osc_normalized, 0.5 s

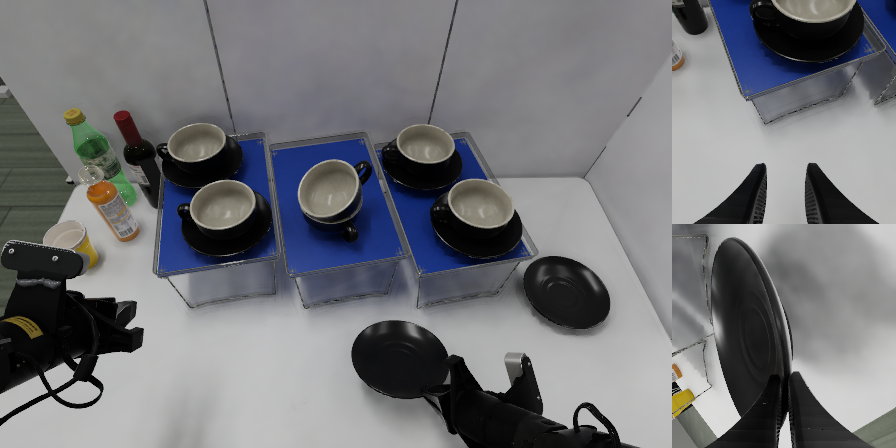R 186 -129 97, 52 45 -73, -69 -29 -67, 4. L 233 273 266, 65 -14 -75, -20 -98 1, 21. Camera 1 8 732, 61 0 -79, 0 -100 0

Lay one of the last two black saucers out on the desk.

[0.035, 0.353, -0.080, -0.037, -0.149, 0.013, 1.00, 0.000, 0.000, 0.000, 0.000, 0.000, 0.000, 0.56]
